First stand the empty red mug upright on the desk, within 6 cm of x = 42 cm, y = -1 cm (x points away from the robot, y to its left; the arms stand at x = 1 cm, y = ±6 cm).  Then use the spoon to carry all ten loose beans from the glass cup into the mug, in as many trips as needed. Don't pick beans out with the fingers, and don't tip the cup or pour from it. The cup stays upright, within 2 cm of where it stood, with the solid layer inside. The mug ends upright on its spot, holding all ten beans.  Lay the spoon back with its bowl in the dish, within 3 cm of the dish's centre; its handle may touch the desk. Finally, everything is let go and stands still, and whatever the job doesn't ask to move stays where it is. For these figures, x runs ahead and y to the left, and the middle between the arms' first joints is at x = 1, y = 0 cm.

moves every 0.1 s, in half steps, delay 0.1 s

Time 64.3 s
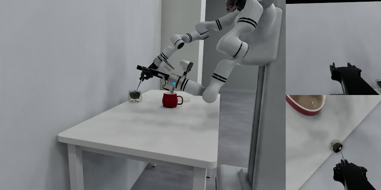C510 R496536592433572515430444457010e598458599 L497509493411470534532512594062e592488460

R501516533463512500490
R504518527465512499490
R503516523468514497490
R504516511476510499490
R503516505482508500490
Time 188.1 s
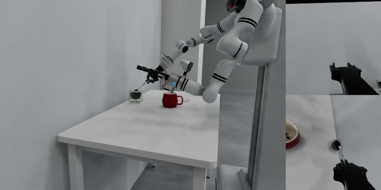C510 R505542602429571503435433536010e610462615 L497509493411470534532512594062e592488460

R474506486
R484504488
R488504491
R487506493
R491504494
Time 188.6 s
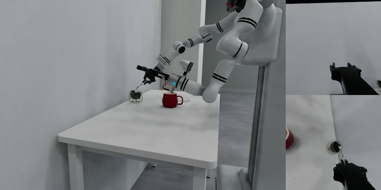C510 R500543601429571503435433536010e606462611 L497509493411470534532512594062e592488460

R491502492
R493504496
R495500495
R497496493
R501492496
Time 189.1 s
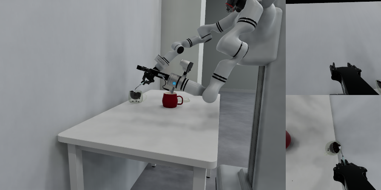C510 R499543600429571502435433536010e605461609 L497509493411470534532512594062e592488460

R504488499
R504490503
R503496505
hold
hold
